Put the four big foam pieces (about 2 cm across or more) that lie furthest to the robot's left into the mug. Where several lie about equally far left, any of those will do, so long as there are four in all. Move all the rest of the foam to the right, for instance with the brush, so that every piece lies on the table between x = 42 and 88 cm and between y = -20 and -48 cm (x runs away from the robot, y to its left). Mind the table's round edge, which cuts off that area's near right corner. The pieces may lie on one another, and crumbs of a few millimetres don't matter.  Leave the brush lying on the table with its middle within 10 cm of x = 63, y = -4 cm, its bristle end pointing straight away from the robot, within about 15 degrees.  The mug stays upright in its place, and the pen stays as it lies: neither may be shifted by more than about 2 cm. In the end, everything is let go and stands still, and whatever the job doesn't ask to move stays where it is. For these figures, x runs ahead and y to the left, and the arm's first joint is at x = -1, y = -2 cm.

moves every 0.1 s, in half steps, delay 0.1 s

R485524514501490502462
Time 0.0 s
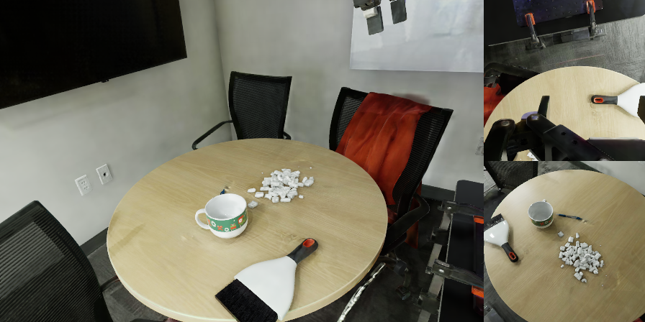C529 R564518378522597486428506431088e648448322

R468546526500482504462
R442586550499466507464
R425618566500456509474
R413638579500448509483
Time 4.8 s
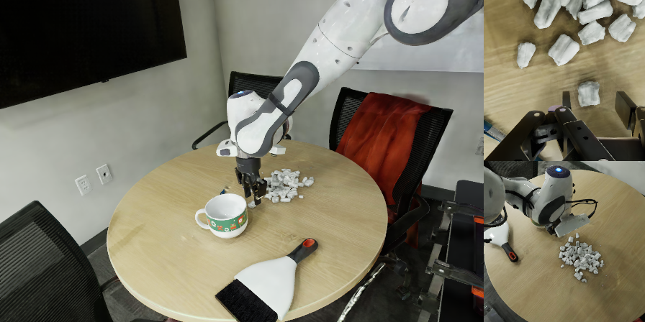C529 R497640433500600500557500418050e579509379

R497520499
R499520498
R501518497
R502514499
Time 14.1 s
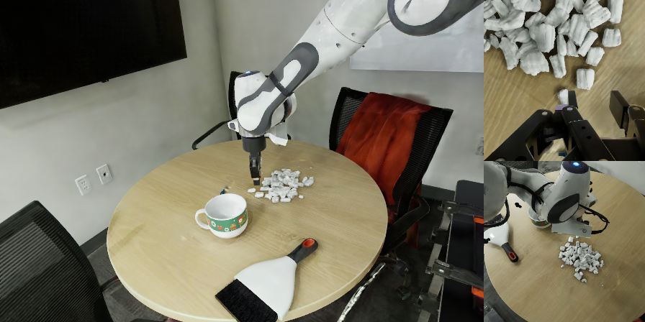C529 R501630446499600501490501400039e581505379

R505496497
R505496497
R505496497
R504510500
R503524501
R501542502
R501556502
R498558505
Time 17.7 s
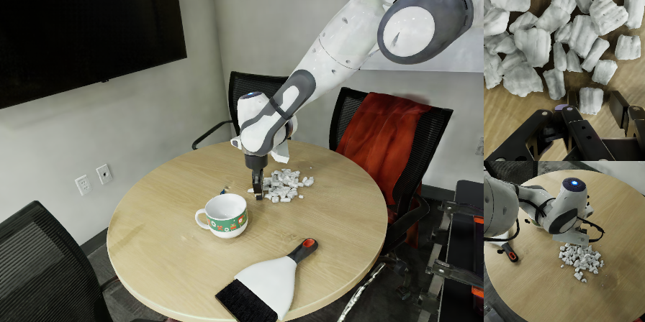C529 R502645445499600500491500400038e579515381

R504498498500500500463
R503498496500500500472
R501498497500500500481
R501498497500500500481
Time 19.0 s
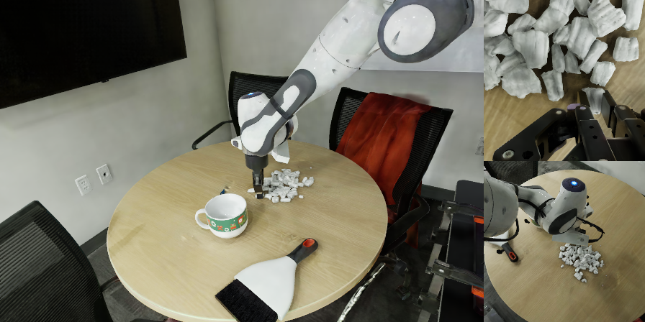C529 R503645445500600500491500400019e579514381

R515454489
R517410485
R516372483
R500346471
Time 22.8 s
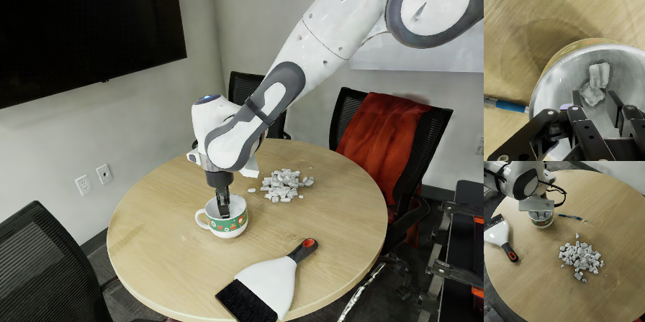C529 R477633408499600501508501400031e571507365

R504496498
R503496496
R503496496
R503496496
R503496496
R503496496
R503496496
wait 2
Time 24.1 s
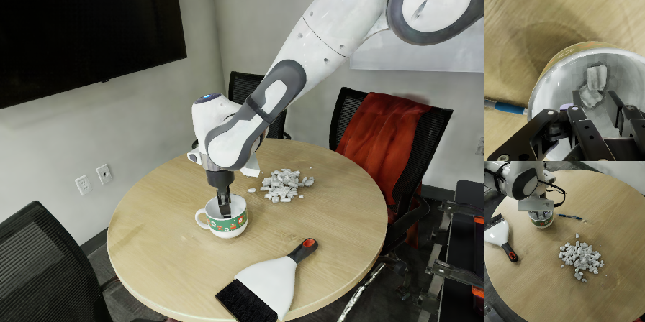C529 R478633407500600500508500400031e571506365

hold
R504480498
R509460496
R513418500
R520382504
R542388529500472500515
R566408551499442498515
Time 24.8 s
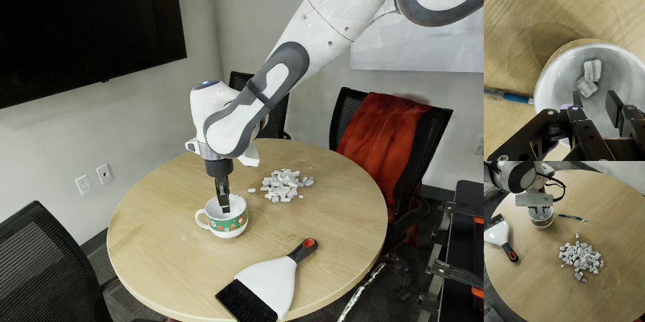C529 R478623408499600501509501400032e574499365

R600448575499416498513
R622482588499402498505
R625510591500394500500
R614526587501390502500
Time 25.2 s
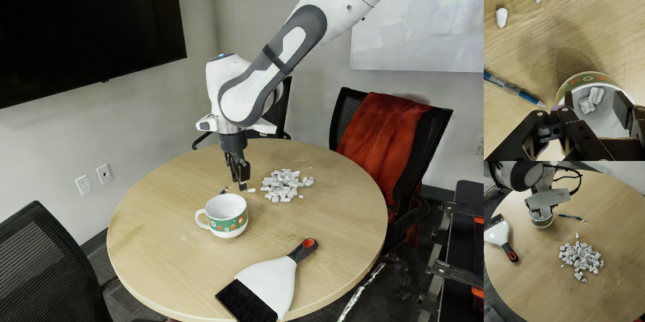C529 R489613416500600500539500408046e581489368

R590544573503412505500
R571560561503434505500
R547566542503458505500
R526572532503474507500
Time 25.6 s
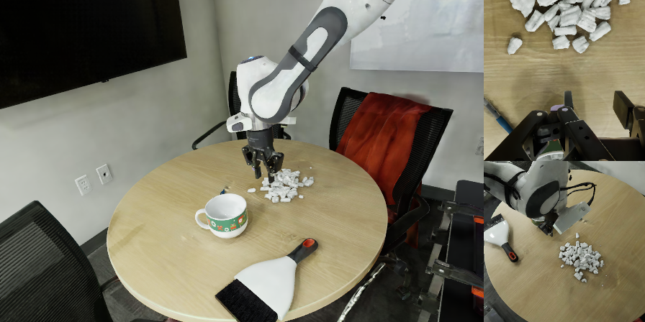C529 R509619430502600498576497435047e590487377

R508564523503484507500
R500556518503490507500
R490538516503492507500
R486524518505492506500
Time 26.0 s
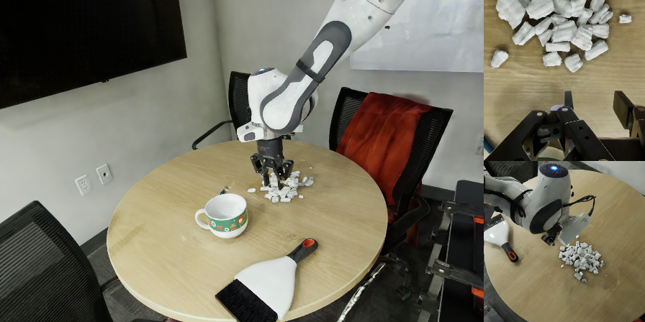C529 R514627431502600498580497440047e591490380

R483514519505492506500
R483510519505492506500
R483510519505494506500
R483510519505494506500
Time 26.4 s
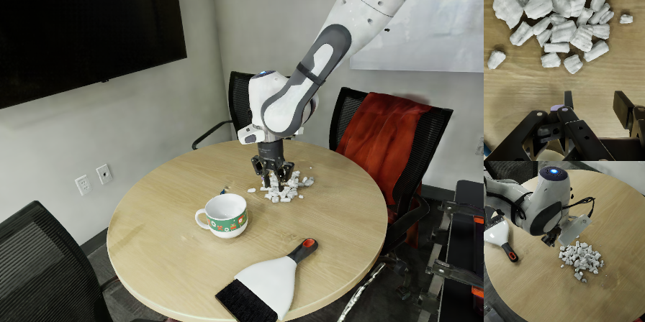C529 R514628431502600498580497440047e591491381

R485510516503494505500
R488510512
R491506509
R492504506
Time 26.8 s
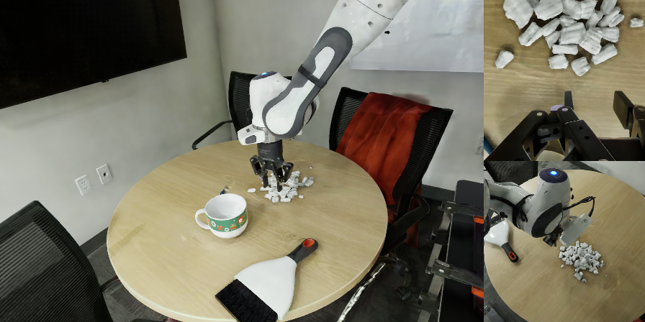C529 R513629432500600500582500443047e591492382

R495500503
R496498500
hold
hold
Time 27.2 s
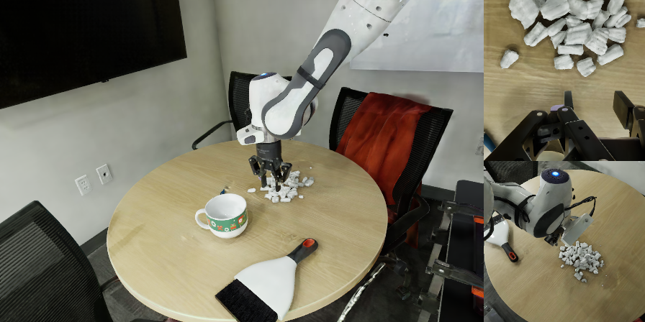C529 R512630433499600500582501443047e591493382

R504500498
R504500498
R504500498
R504500498
R504500498
R504500498
R504500498
R501516502
R497532504
R497548504
R494560507
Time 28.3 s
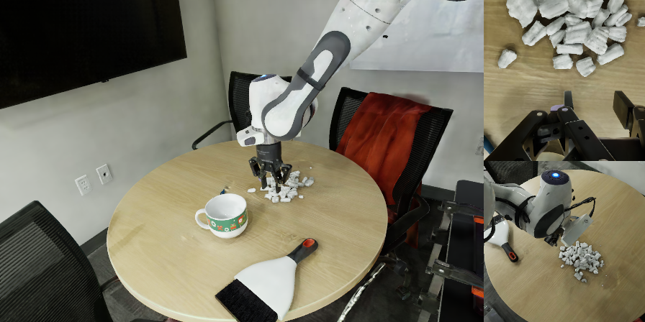C529 R512631433499600499582500443047e591493383

R495564509
R492560511
R490546511
R490536511506500504500
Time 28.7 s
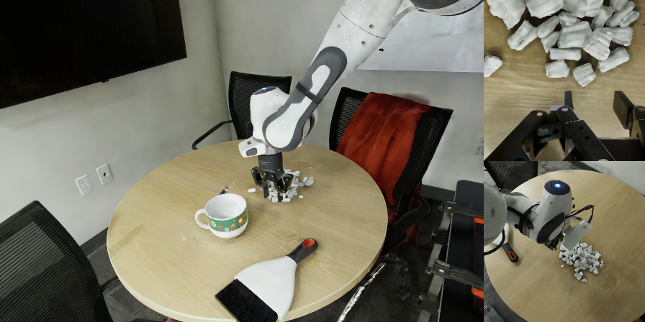C529 R513640432501600497582498443047e589500385

R491528509506500504500
R491518509505500502500
R491510509505502502500
R490504511505502502500
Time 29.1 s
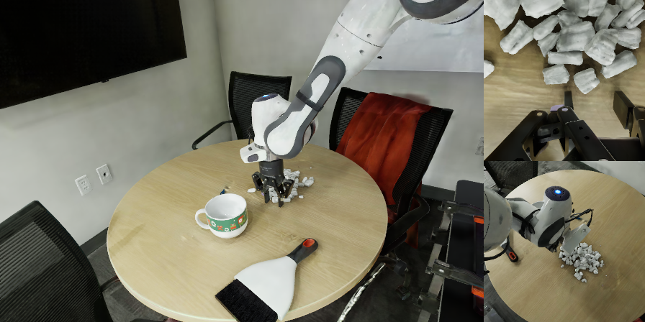C529 R514644432500600497582498443047e588503386

R492502511505502502500
R492502511505502502500
R495502513505502502500
R501502515
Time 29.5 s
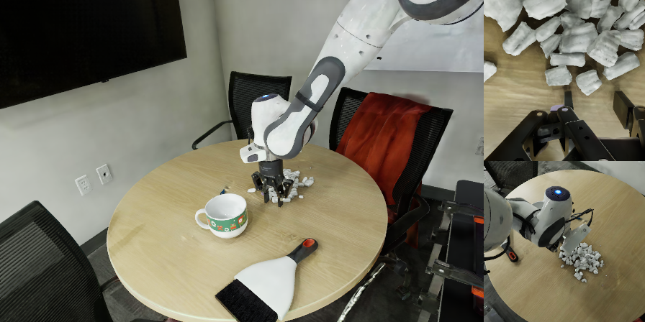C529 R513645432500600498582499443047e588503386

R503502516
R506500517
R509500518
R507500514
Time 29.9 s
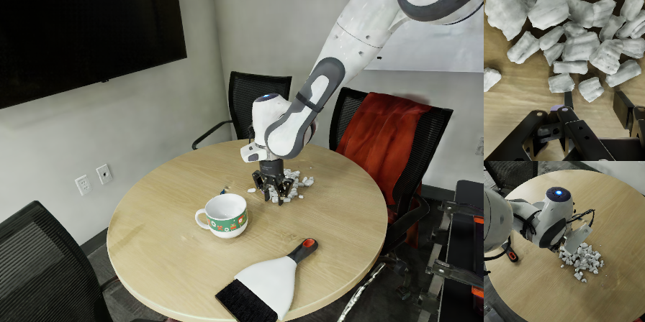C529 R514645435500600499582500443047e588503385

R504500509
R501500506
hold
hold
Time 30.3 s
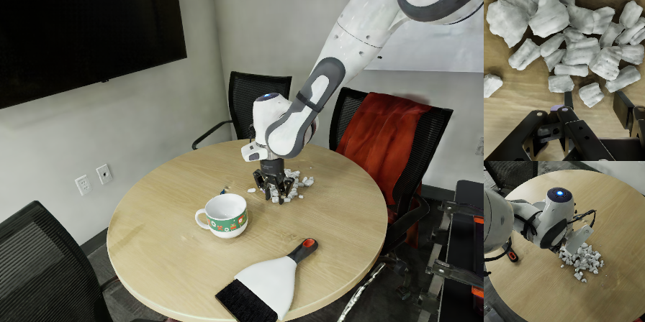C529 R515644436500600500582500442047e588503386

R499500503501500502460
R501500502501500502460
R500500500500498500460
R501500497500498500465
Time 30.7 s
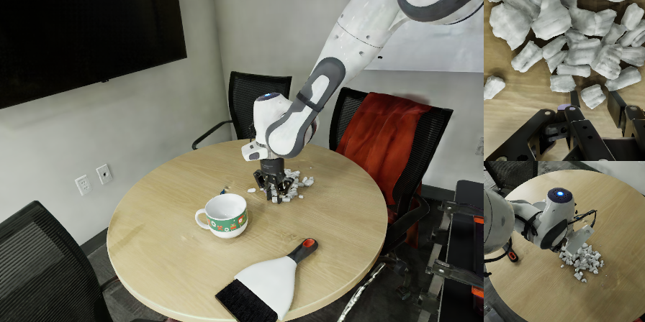C529 R514644436500600500581500442030e588503386

R501500497500498500474
R501500497500498500478
R501500497498500501478
R510474489498500501478
R517448481
R518396478
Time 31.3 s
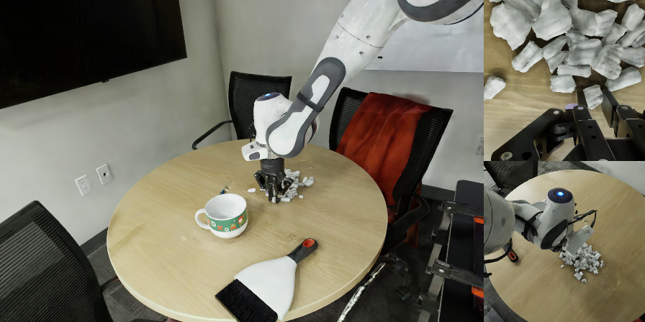C529 R514644436499600500582501442022e589502386

R517346476
R486320462
R462314443
R418360411497500493490
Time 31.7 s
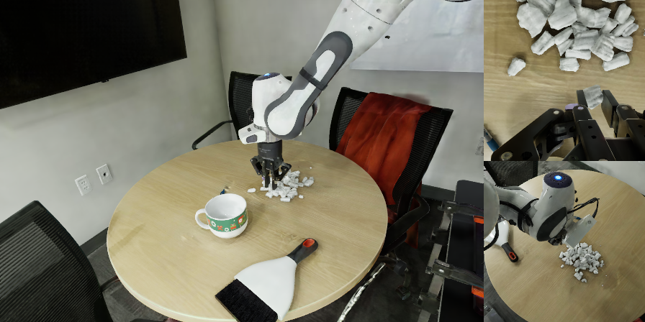C529 R511627436497600501582504443022e592493383

R384410387497504493490
R362458373497506493490
R349488373495506494490
R359522394496508495490
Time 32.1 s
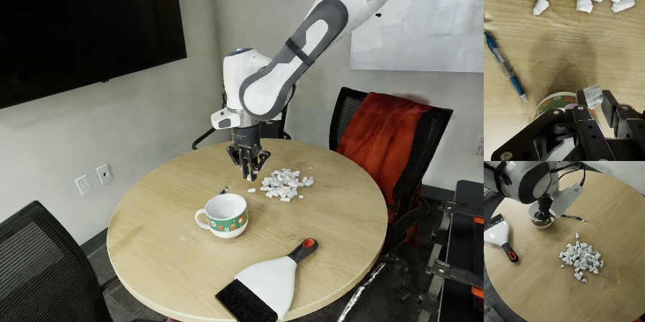C529 R494612421497600502584503445022e588487375

R372550417496508495490
R417580455496508495490
R453600485497508495490
R487598506498508496490
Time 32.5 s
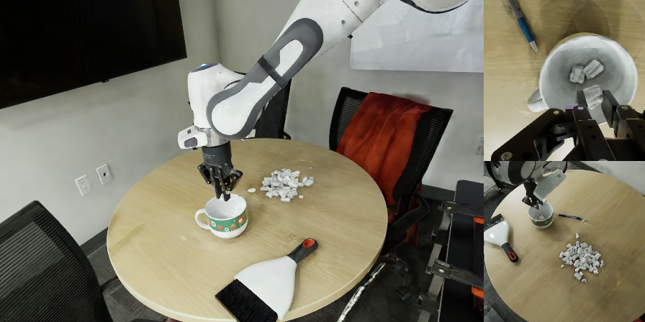C529 R477618406498600500584502445022e578497371

R502584514500508496490
R505558511502506499490
R505540506
R499518503
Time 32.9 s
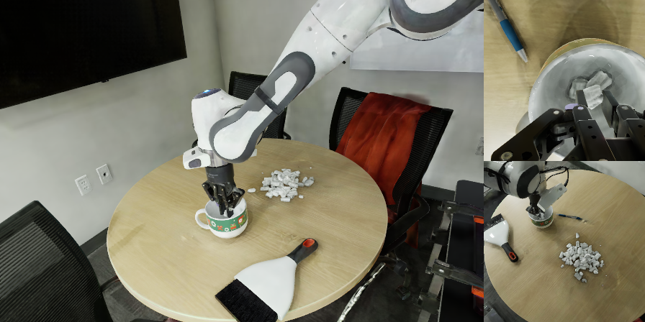C529 R478631407499600498583500444022e575506372

R499504503
R497498504504504498514
R497496504504504498509
R499496503504504498509
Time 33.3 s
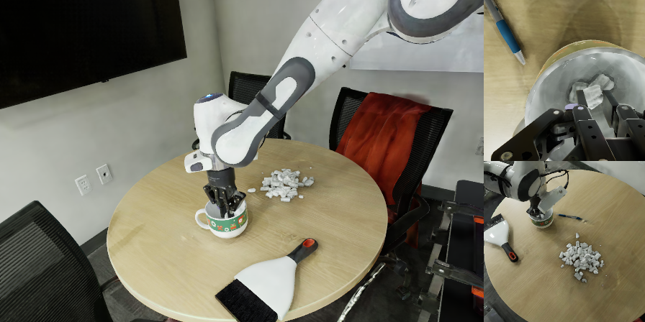C529 R478633407499600498583500444025e575507372

R499496503
hold
hold
hold
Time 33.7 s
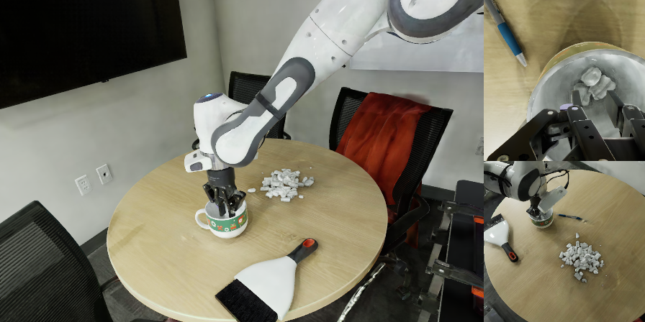C529 R478633408499600499582501443031e575507372

hold
hold
hold
hold
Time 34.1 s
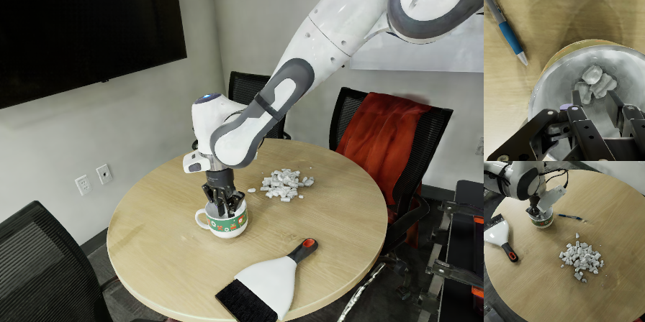C529 R477633407499600500582501442031e574507371

hold
hold
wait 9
R508476494
R514452491
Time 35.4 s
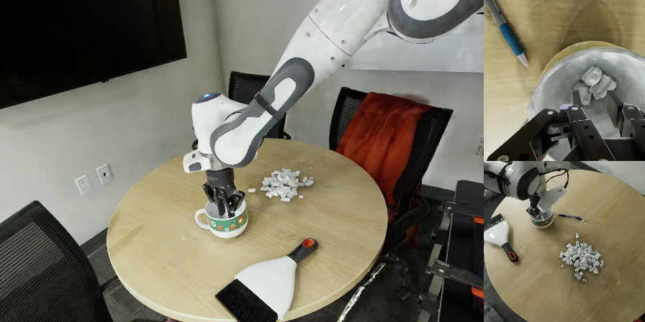C529 R478632408499600500582501442031e574507371

R524408504500500500515
R535372517497500499515
R569388560497500499513
R598420595496500500505
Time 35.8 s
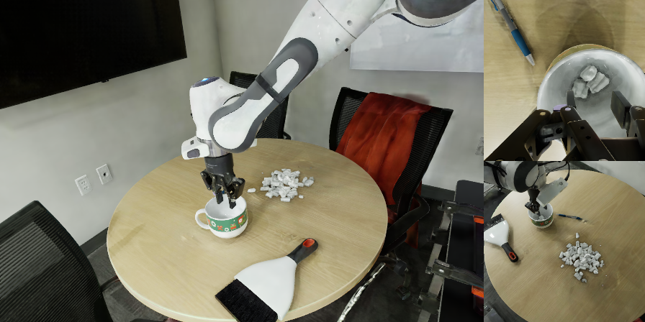C529 R479621410500600502582501442044e577500371

R623470619
R631508626492498502500
R612546606493496503500
R588568587494496505500
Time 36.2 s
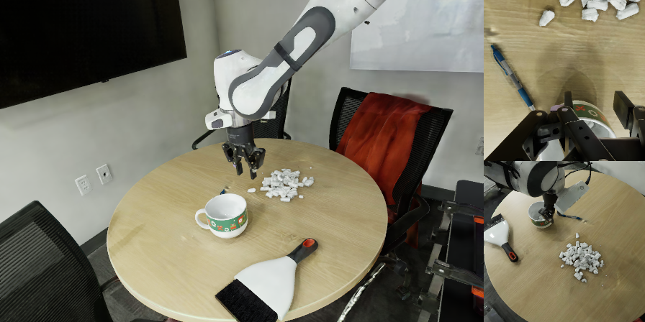C529 R494613428502600502581500441047e586492376

R553580555495496509500
R528588535498496510500
R509580518498496510500
R500568509500496509500
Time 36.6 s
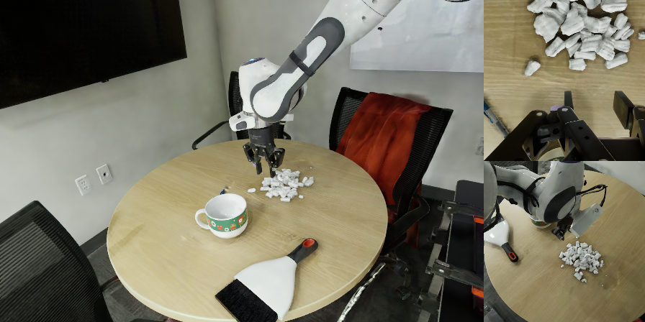C529 R510623440503600500581497441047e591494383

R492544506500496509500
R487526506502496508500
R486516507502496508500
R486512507502496508500
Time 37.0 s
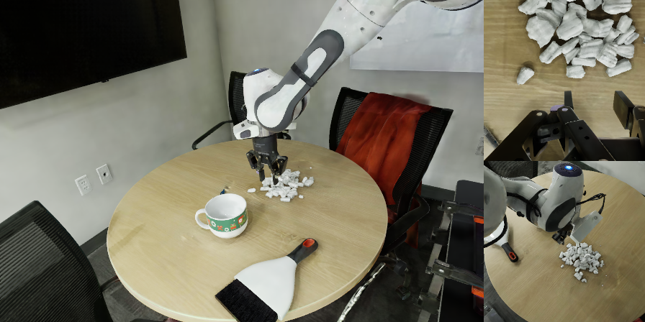C529 R511628440502600499581497441047e590497385

R486512507501498506500
R486512507501498506500
R489512505501498506500
R491512504
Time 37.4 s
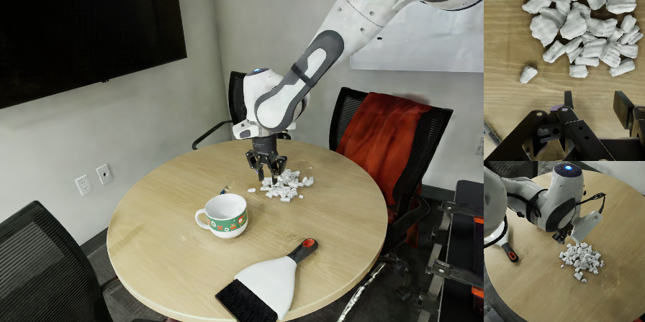C529 R510629441501600500581499442047e590497385

R495508503
R496504502
hold
R496496502
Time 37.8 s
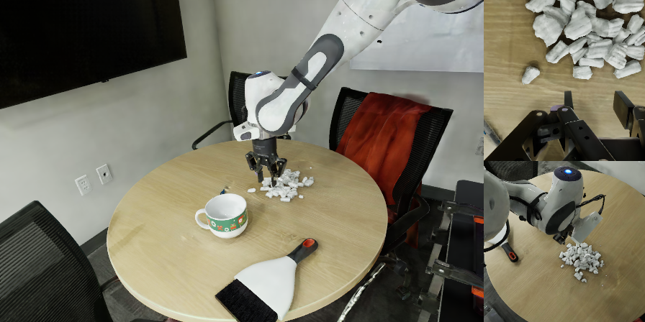C529 R510630441500600500582501443047e590498385

R496496500
R497498499
hold
hold
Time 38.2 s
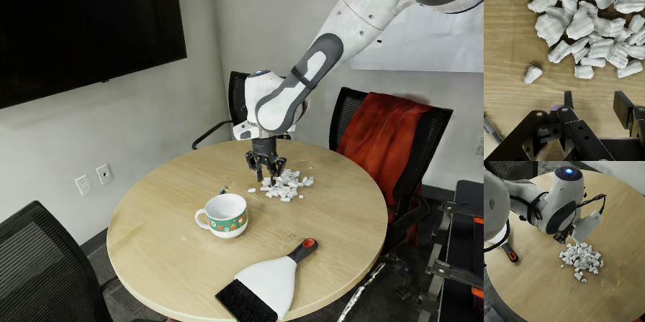C529 R509630442499600500582501442047e590498385

hold
R500514504499504498500
R498528510499510498500
R498544514499514498500
R501554515499516498500
R501552515501516497500
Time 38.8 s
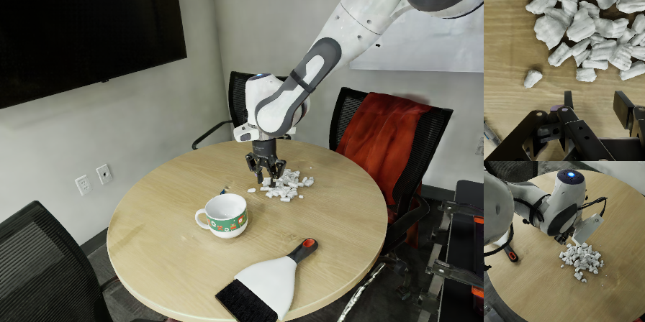C529 R509633442499600499580500440047e590501386

R498546510502512499500
R494536507504508498500
R494528505504506500500
R494524505504506500500
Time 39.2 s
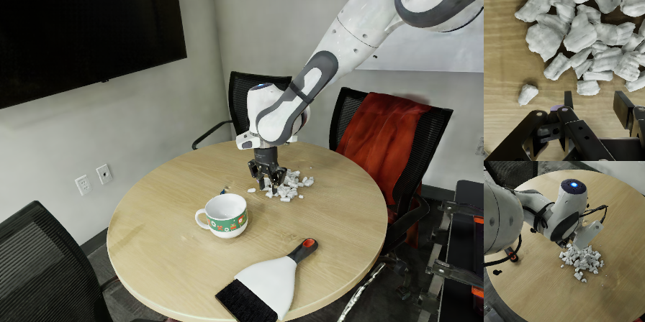C529 R510640443499600498578499437047e589506388

R495520504504506500500
R497520504504504498500
R499520503504504498500
R498516501504504498500
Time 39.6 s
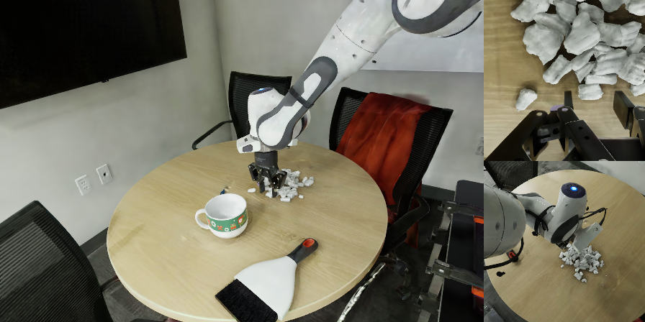C529 R510643443499600498578499437047e588508388

R499512503505504497500
R497506504506504499500
R497504504506504499500
R497502504505504497500
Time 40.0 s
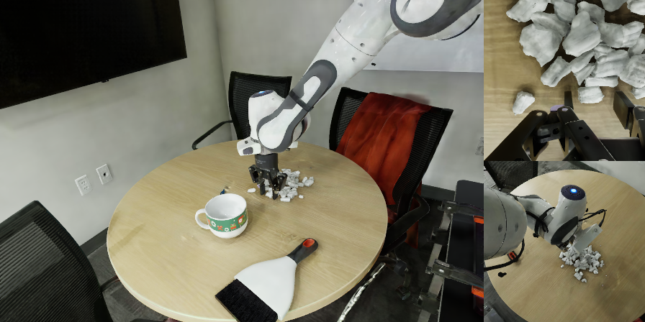C529 R510644443499600498578500437047e588510388

R499502503504504498500
hold
hold
hold
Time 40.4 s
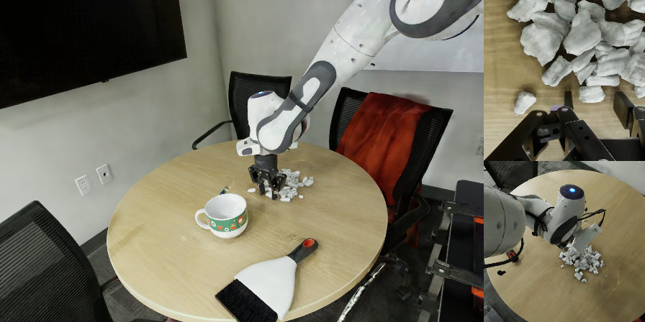C529 R510645443499600499577500436047e587510388

R502500504502500499460
R502500504502500499460
R501500502502500499460
R501500502502498499465
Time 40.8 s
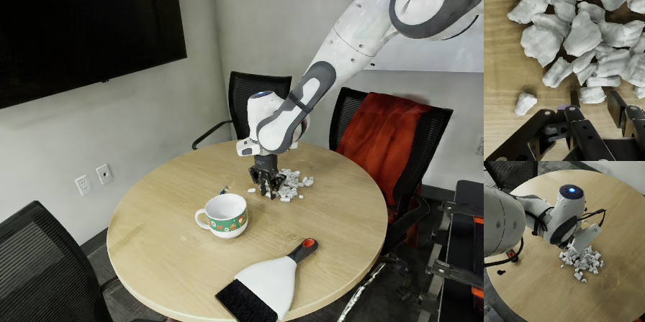C529 R510645443499600499576500435031e587510387

R500500500500498500474
R500500500500500500478
R500500500500500500478
R509474491500500500478
R518448482
R518396478
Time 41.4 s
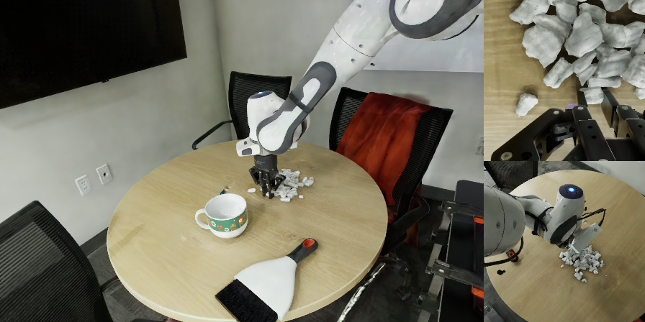C529 R510644444499600500576501436022e587508387

R518348472
R491324449
R470318423494500496490
R435362387493500494490
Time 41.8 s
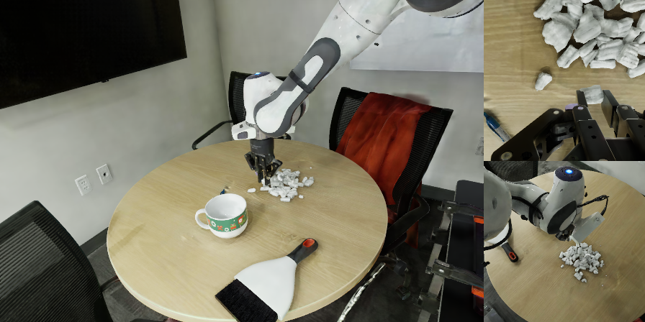C529 R506627443497600503576504436022e589499384

R410408361493500494490
R397458343493500494490
R391486339493500494490
R395514364494502496490
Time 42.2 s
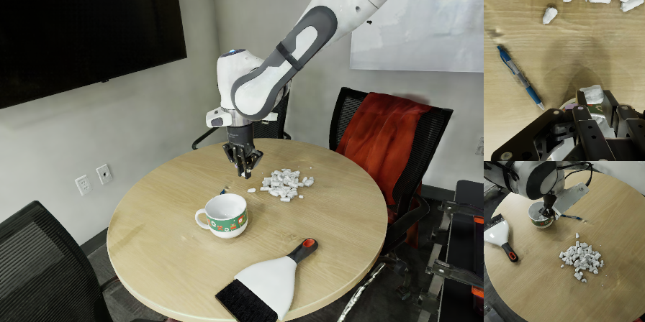C529 R490612425498600502577503436022e585491376

R398534391494502496490
R432568437494502496490
R463594473496502495490
R494596501496502495490
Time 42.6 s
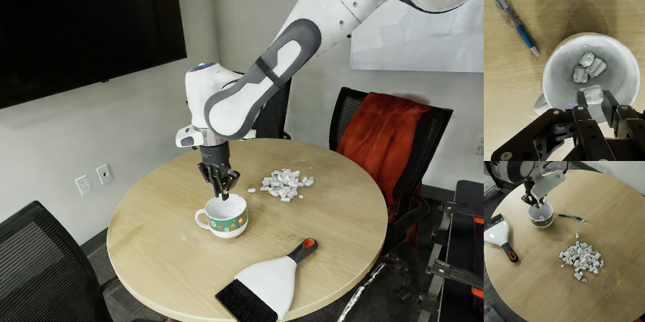C529 R476617406498600501577502436022e577497369

R508588516
R510564515
R510542511
R504520505
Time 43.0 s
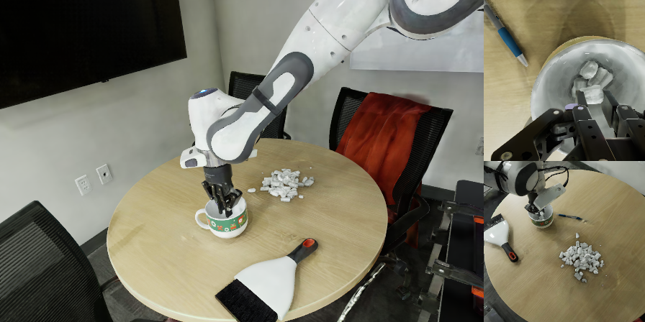C529 R477630407500600500576500435022e574506370

R502506504
R501498502498500501514
R501496502498500501511
R501496502498500501511
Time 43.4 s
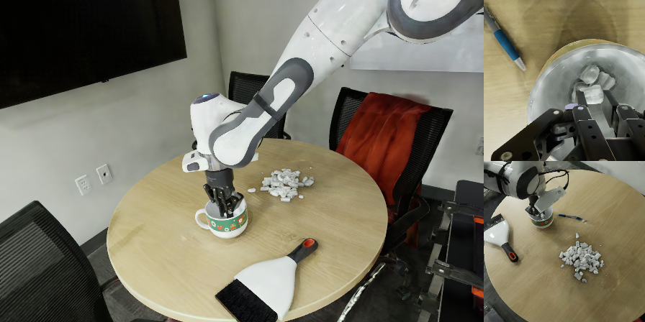C529 R477632407500600500576500435025e574507371

R501496502498500501505
hold
hold
hold
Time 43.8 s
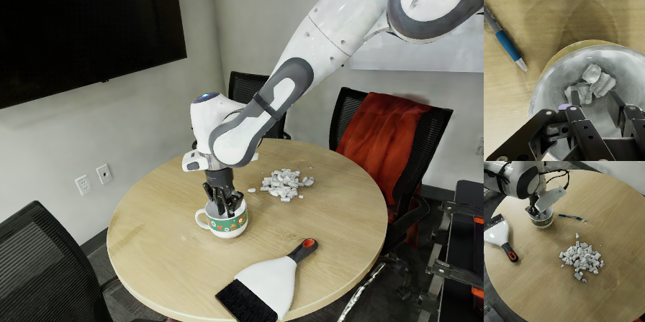C529 R477632408500600500576500435033e574507371

hold
R500498496
R500498496
R501500497
